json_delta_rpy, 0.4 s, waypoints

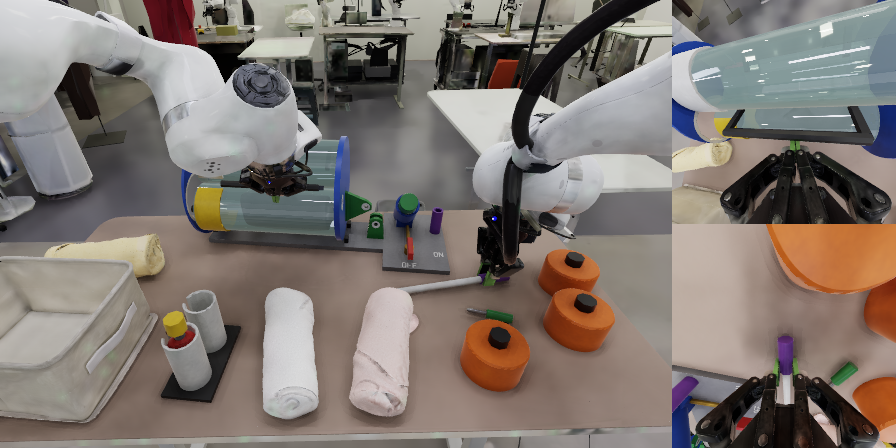R 501 -351 18, -2 12 -99, -99 -16 0, 22. L 583 92 177, 60 11 -79, -1 -99 -14, 0. Camera -94 -39 568, 82 1 -57, 0 -100 -2

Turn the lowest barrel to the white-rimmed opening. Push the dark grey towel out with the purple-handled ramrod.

{"right": {"position": {"x": -0.2, "y": 0.0, "z": 0.0}, "rotation": {"roll": -0.1, "pitch": 0.0, "yaw": -0.1}, "grip": 0.00}, "left": {"position": {"x": 18.6, "y": -3.0, "z": 31.6}, "rotation": {"roll": 0.6, "pitch": 6.8, "yaw": -0.3}}}
